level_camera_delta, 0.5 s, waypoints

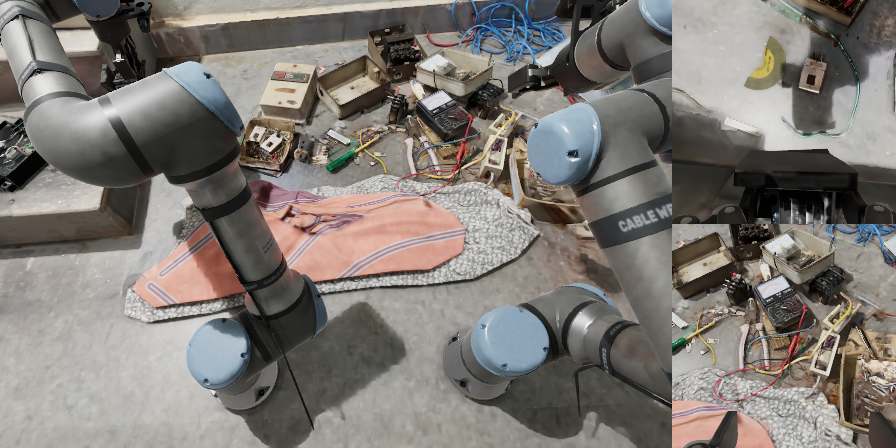R 345 501 549, -1 85 52, 100 0 2, 87. L -502 663 806, 0 100 0, 24 0 -97, 59. Camera 942, -2 87 50, 100 2 0

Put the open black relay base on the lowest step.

R500500500500500500501 L359558469500517500461
